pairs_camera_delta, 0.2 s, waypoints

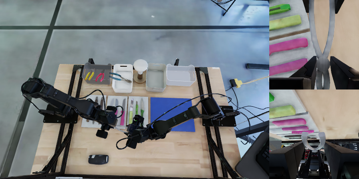R -46 236 927, -73 6 69, -29 87 -39, 39. L -125 212 929, 42 50 76, -29 86 -41, 18. Camera 1024, 0 -43 -90

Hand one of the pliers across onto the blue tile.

R: rotation rx=-0.1 ry=+0.1 rz=+0.0 grip=-39 | L: position x=+0 y=+0 z=+0 rotation rx=+0.0 ry=+0.0 rz=+0.1 grip=-18
